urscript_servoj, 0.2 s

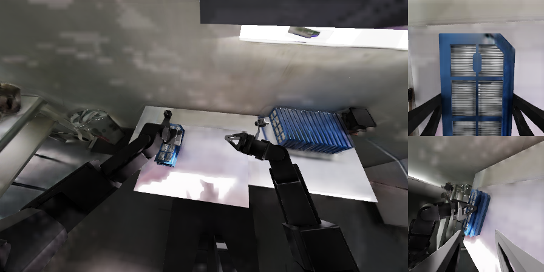R joints 8 8 8 -105 -67 4 54, 451 -52 178, 48 82 -32, 23 -47 -86, 43. L joints 14 -33 -42 99 36 32 -66, 497 212 84, 34 -5 -94, -13 -99 1, 86. Torso joints 30. Base. Camera 218 26 634, 47 5 -88, 4 -100 -3
servoj([0.1469, 0.1363, 0.1461, -1.8304, -1.1612, 0.0617, 0.9497]) # right
rq_move(144) # right
servoj([0.2379, -0.5750, -0.7386, 1.7302, 0.6232, 0.5651, -1.1543]) # left
rq_move(36) # left
set_torso([0.030])
set_base([0.000, 0.000, 0.0000])

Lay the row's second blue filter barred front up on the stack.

rq_move(142) # right
rq_move(66) # left
set_base([0.000, 0.000, -0.0005])
